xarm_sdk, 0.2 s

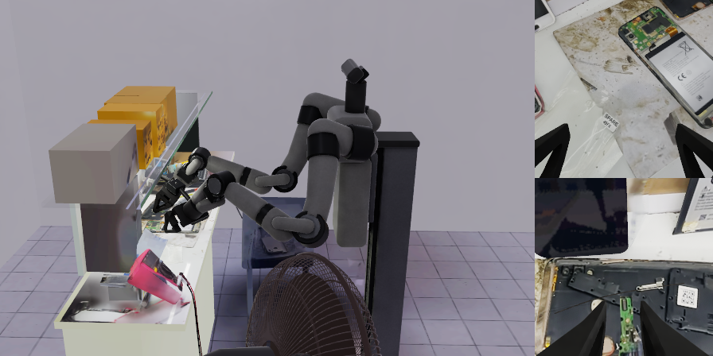R 667 -148 24, 64 -6 -76, -10 -99 0, 27. L 558 91 71, 57 -44 -70, -61 -79 0, 83. Base. Camera 268 1701 810, 1 -94 -34, -100 -1 0
right.set_servo_cartesian([667.4, -148.3, 23.8, -179.7, -40.2, -6.2])
right.set_gripper_position(250)
left.set_servo_cartesian([558.5, 91.3, 71.0, 179.7, -45.7, -37.2])
left.set_gripper_position(788)
base.move(0.0, 0.0, 0.0)

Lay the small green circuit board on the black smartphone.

right.set_servo_cartesian([668.0, -148.8, 24.5, -179.8, -40.3, -6.2])
right.set_gripper_position(247)
left.set_servo_cartesian([558.5, 91.3, 71.0, 179.7, -45.6, -37.1])
left.set_gripper_position(800)
